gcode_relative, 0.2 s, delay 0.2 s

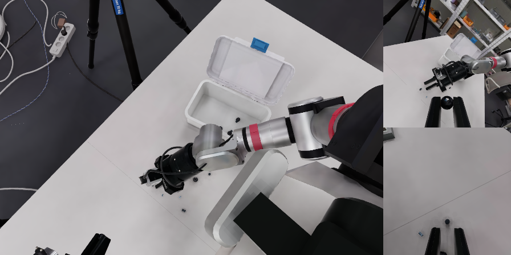R 303 -3 34, 33 62 -71, 88 -47 0, 16. L 276 184 272, 26 -92 -30, -69 -40 61, 14. Camera 151 19 940, 19 -24 -95, -78 -62 0

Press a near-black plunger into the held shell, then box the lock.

T1 G91 G1 X2.3 Y3.2 Z-1.7 A0.0 B0.0 C0.0 S17.6
T2 G91 G1 X0.0 Y0.0 Z0.0 A0.0 B0.0 C0.0 S0.0
